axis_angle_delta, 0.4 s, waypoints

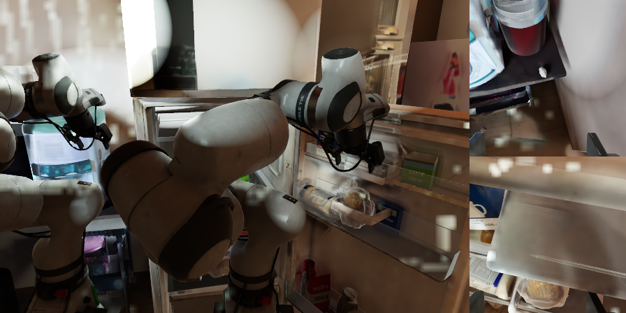R 162 -537 528, 41 -32 -85, -65 -76 -2, 89. L 352 303 518, 50 -1 -87, 0 -100 2, 89. Camera -643 -238 812, 95 4 -30, 5 -100 0

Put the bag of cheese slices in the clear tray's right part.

right position: 2.0 -6.0 0.3; rotation: -0.81 -0.58 0.02 5.0; gripper: 8.9
